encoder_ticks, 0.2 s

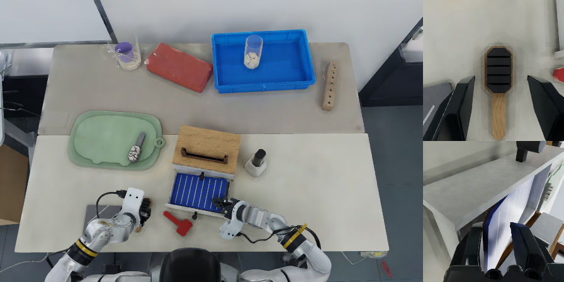R joints -23 -65 37 -23 -47 -26 25, 244 -53 48, 39 68 -62, 10 64 76, 23. L joints -2 74 -2 -37 -110 56 42, 224 183 53, 49 -13 -86, -25 -97 0, 46. Camera 56 -44 1085, 35 1 -94, 1 -100 -1
1789,1313,2475,1785,1515,1757,2336,23,2025,2886,2021,1627,800,2689,2531,46

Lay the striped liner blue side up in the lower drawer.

1780,1277,2465,1760,1554,1759,2380,24,2025,2886,2021,1627,800,2689,2531,47
